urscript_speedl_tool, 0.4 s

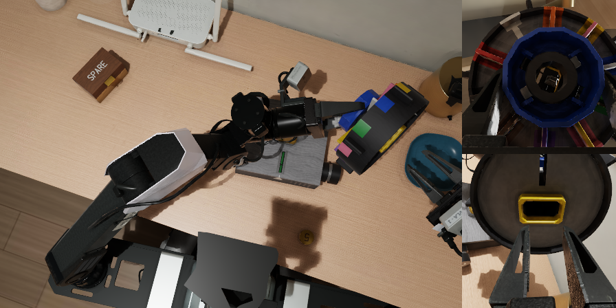R 299 633 128, -65 17 74, 51 -62 59, 28. L 214 663 221, 95 -32 4, -31 -95 -6, 79. Camera 929, 0 98 22, 100 0 0

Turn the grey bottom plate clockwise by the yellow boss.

speedl(in_tool([0.000, 0.000, 0.000, 0.00, 0.00, 0.00]), a=5) # right
rq_move(168) # right
speedl(in_tool([-0.001, 0.000, 0.000, 0.00, 0.00, 0.00]), a=5) # left
rq_move(152) # left
